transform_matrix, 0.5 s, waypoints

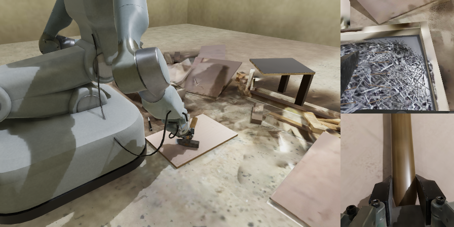R 251 -243 36, 55 28 -78, 61 -77 15, 25. L 415 226 226, 79 -9 -61, -14 -99 -3, 101. Camera -360 -881 685, 53 69 -50, 79 -61 0
right matrix: 0.564 0.615 0.552 0.251 0.566 -0.774 0.284 -0.243 0.602 0.152 -0.784 0.036; gripper: 0.025
left matrix: 0.597 -0.137 0.790 0.415 -0.104 -0.990 -0.093 0.226 0.795 -0.027 -0.606 0.226; gripper: 0.101

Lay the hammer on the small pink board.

right matrix: 0.556 0.613 0.562 0.255 0.565 -0.774 0.286 -0.242 0.610 0.159 -0.776 0.033; gripper: 0.042
